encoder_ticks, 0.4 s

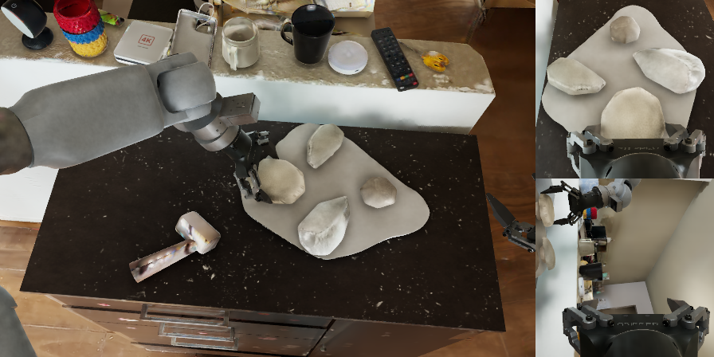R joints -141 30 77 113 -36 37 41, 379 -351 232, 77 60 24, -16 -18 97, 101. L joints 136 61 -79 -85 -68 15 49, 486 -3 55, -9 -49 -87, -99 17 0, 94. Camera 81 24 862, 45 -1 -89, -3 -100 0
445,2389,2926,3332,1637,2465,2516,101,3597,2746,1151,1080,1280,2218,2601,94

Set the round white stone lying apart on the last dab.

445,2389,2926,3332,1637,2465,2516,102,3599,2748,1151,1081,1281,2214,2597,53
